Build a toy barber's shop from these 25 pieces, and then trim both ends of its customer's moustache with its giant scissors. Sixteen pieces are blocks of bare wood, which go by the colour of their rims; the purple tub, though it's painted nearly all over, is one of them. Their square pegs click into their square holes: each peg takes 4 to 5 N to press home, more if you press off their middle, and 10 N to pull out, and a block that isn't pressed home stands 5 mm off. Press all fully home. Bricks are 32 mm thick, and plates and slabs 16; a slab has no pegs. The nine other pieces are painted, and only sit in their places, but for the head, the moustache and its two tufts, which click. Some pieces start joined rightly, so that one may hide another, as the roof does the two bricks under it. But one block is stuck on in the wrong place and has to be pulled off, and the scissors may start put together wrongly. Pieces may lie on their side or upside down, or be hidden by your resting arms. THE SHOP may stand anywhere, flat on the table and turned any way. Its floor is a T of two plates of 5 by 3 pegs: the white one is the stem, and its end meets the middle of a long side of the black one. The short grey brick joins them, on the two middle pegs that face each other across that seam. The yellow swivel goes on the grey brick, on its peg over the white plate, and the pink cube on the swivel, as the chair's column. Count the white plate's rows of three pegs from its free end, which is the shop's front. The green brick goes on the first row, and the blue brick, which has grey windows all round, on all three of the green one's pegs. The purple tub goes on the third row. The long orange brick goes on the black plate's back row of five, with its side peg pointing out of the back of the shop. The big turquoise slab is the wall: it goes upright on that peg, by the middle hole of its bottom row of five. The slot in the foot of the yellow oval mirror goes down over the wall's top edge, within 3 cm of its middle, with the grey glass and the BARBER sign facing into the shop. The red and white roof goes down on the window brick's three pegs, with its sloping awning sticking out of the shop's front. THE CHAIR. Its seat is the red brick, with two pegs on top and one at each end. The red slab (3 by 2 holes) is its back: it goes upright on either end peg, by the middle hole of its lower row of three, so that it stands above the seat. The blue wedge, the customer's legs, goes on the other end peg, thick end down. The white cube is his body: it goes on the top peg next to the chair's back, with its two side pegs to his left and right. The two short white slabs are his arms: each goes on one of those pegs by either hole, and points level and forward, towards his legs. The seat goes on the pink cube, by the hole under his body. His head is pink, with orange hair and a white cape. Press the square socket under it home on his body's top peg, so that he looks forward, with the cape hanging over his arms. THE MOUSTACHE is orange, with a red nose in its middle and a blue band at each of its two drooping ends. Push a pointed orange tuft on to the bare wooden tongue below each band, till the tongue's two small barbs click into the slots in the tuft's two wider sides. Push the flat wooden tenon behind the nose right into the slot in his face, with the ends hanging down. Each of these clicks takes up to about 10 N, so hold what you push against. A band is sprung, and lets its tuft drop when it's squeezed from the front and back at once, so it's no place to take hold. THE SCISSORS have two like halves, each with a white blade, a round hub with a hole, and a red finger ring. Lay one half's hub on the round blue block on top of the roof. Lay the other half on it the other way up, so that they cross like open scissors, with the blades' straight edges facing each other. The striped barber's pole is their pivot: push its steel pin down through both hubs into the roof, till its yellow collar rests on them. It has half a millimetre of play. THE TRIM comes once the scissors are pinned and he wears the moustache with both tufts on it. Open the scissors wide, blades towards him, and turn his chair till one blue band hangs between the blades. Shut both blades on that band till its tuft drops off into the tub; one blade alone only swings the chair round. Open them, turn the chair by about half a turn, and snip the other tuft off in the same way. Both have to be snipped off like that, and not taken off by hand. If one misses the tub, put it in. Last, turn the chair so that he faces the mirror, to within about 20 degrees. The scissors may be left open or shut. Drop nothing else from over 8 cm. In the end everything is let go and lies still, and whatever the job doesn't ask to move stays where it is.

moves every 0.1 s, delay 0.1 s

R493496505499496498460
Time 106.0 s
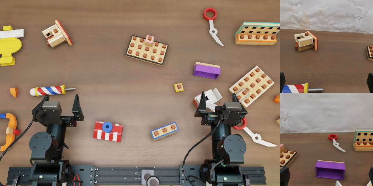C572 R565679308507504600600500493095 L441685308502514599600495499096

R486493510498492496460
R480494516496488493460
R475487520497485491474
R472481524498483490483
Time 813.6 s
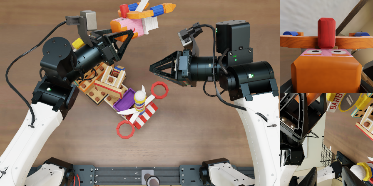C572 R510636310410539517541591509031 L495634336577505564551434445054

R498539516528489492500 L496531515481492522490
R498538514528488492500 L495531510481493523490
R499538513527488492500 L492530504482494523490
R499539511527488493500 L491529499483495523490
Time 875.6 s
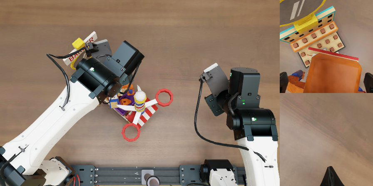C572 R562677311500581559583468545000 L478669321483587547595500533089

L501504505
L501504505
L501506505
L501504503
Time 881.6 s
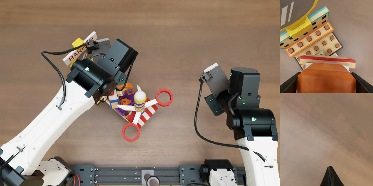C572 R562677311500581559583468545000 L478670323490587549598499522056

L505504502500523499508
L507508503499523500500
L507509502499523500500
L506510501500524500500
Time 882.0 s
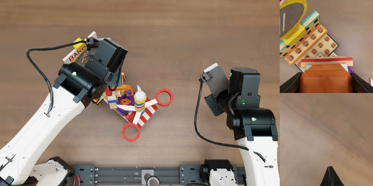C572 R562677311500581559583468545000 L478669323500586551600498503055

L506511500499524500500
L506512500499524501500
L506513500498524501500
L505514499498523501500
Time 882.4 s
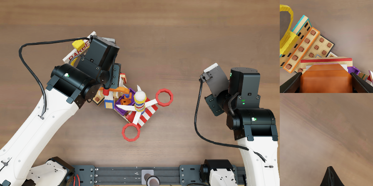C572 R562677311500581559583468545000 L479669323510586550598498483055

L504514498498522501500
L503514497498520501500
L503513497498518501500
L502513497498515501500
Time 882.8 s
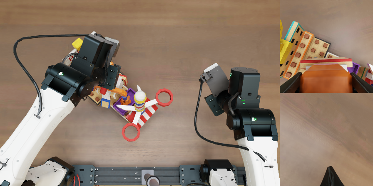C572 R562677311500581559583468545000 L479669324519586548594499465055

L502513497498511501500
L501513497498508501500
L501513498498505501500
L500513498498504500500
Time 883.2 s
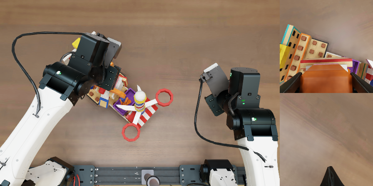C572 R562677311500581559583468545000 L480669324522586546590500457055

L500513498498503500500
L500513498498502500500
L500513498498502500500
L500513498498502500500
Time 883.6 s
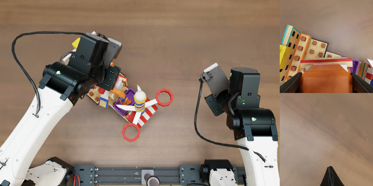C572 R562677311500581559583468545000 L480669323523586546590500456055

L500513498498502500500
L500513498498502500500
L500513498498502500500
L499513498497502500500
L500510499497501500508
L501502502
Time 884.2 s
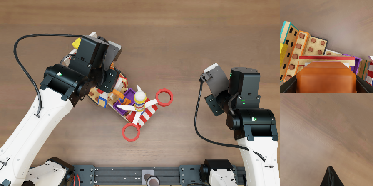C572 R562677311500581559583468545000 L480672322523587544589499455055

L502500503
L501500503
L501500503
L501500503
L501500503
L501500503
L502500503
L502500503
L501500502
